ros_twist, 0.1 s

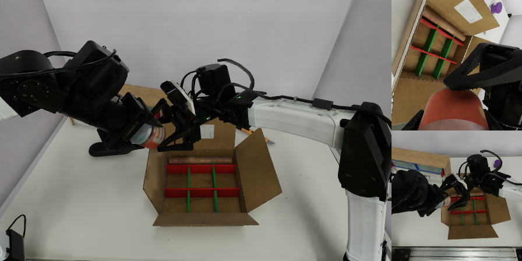R 205 76 314, -54 84 -11, -84 -54 -1, 87. L 202 86 317, 39 -52 -76, 40 -65 65, 59. Camera -183 -18 678, 74 0 -67, 2 -100 2

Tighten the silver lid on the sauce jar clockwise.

right_twist: {linear: {x: 0.000, y: 0.000, z: 0.000}, angular: {x: 0.00, y: 0.00, z: 0.00}}
right_gripper: {position: 0.084}
left_twist: {linear: {x: 0.000, y: 0.000, z: 0.000}, angular: {x: 0.00, y: 0.00, z: 0.00}}
left_gripper: {position: 0.018}
